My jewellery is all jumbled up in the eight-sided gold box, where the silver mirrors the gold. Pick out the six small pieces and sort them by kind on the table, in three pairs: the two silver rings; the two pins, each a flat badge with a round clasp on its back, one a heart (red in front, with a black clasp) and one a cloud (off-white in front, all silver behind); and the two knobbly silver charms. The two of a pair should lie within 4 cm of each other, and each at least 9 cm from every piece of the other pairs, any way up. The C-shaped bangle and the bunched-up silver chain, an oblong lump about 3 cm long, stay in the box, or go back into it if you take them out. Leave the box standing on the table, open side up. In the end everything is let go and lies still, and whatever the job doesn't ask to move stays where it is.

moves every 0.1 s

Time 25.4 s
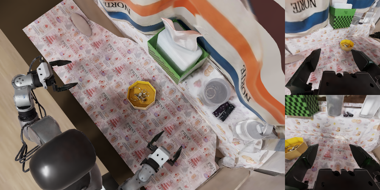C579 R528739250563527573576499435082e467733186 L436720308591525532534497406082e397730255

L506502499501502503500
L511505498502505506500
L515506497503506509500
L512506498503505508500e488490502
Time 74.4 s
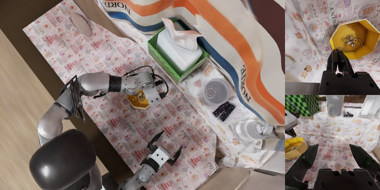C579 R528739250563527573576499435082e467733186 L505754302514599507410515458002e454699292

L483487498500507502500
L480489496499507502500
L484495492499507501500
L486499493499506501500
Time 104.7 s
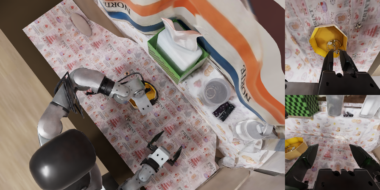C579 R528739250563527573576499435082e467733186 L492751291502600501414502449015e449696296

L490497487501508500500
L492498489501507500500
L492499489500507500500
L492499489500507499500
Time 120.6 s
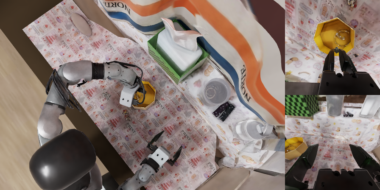C579 R528739250563527573576499435082e467733186 L494753300522597495409522534012e441693300

L492494511501494503500
L493495509501495503500
L492497510501494503500
L492498511501494503500
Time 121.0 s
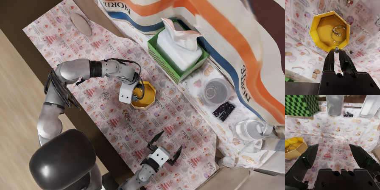C579 R528739250563527573576499435082e467733186 L491751304519598498406519527012e439692300

L491499513502493503500
L491500514502493503500
L489500515502493503500
L490504514502493503500
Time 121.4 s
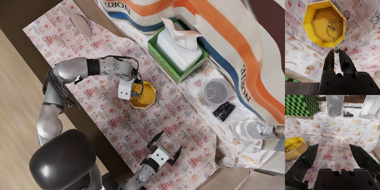C579 R528739250563527573576499435082e467733186 L488750308517599502403516520012e438692301

L490508513502492504500
L489511512502491505500
L488512512502490506500
L490511510502492505500
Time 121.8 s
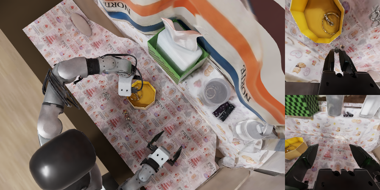C579 R528739250563527573576499435082e467733186 L486752313512599506401512510012e438692301

L492514507502493504500
L494518504501494504500
L495520503502493504500
L496520504502493504500
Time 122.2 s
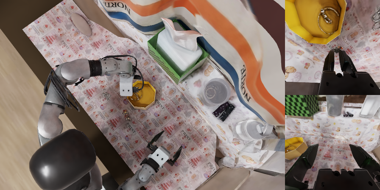C579 R528739250563527573576499435082e467733186 L484757313508599507400508502012e439695300

L495519505503493504500
L495519505502494504500
L495520504502496503500
L496520504502497502500e503515496
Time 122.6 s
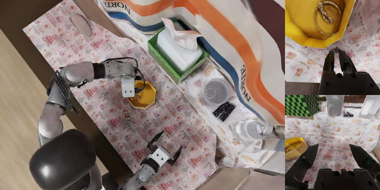C579 R528739250563527573576499435082e467733186 L484763314504600508400504496012e442698299

L496514504502499502500
L499510503
L500508503
L498508501
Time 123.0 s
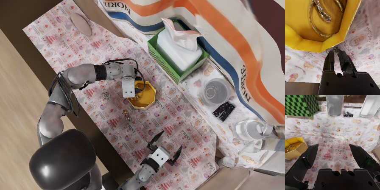C579 R528739250563527573576499435082e467733186 L483767314503599510400504494012e442701298

L498505501
L498503501501501500514
L498503501501501501510
L497503500501501501505
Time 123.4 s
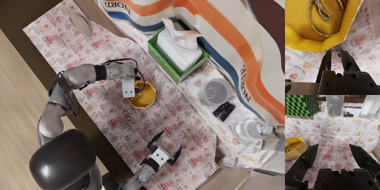C579 R528739250563527573576499435082e467733186 L484767315504599510400504494022e442701298

L497503500
L497503500
L497503501
L497493501
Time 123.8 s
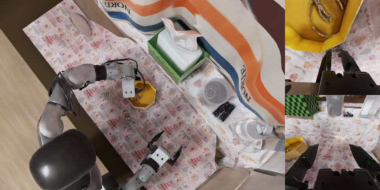C579 R528739250563527573576499435082e467733186 L484767315504599510400504495022e442700298

L497483501
L498469499
L500462498
L500476496
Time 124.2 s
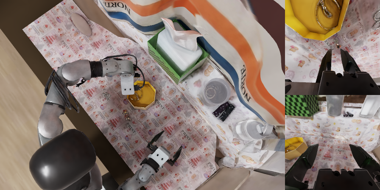C579 R528739250563527573576499435082e467733186 L483756316504599511400504495022e439696300

L500493496
L498502498
L499502499
L499502499
L499502499
L499502499
L499502499
L499502499
L499502499
L499502499
L499502500
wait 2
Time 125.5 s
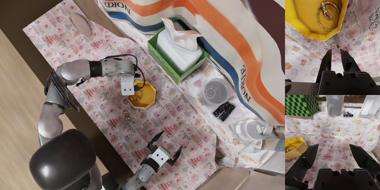C579 R528739250563527573576499435082e467733186 L483755315503599511400504495022e439695300

L499492499500500500512
L498482498500500500512
L495469490500500500531
L493463483500500500526
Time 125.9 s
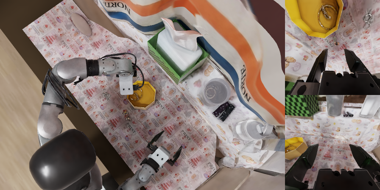C579 R528739250563527573576499435082e467733186 L482748314503599511400503495050e436692301

L488466471499500500536
L484472463499501500525
L488484473499501500513
L496493486
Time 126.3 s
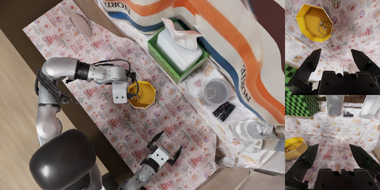C579 R528739250563527573576499435082e467733186 L477739304503599510400503495080e431687301

L500498497
L501498500
hold
hold
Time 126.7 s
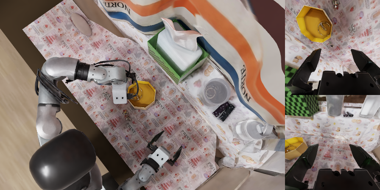C579 R528739250563527573576499435082e467733186 L477739304502599510400503495080e431687301

hold
hold
hold
hold
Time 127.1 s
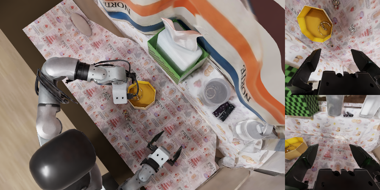C579 R528739250563527573576499435082e467733186 L477739304503599510400503495080e431687301

hold
hold
hold
hold
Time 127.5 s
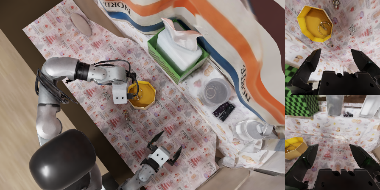C579 R528739250563527573576499435082e467733186 L478739304503599510400503495080e431687301

done
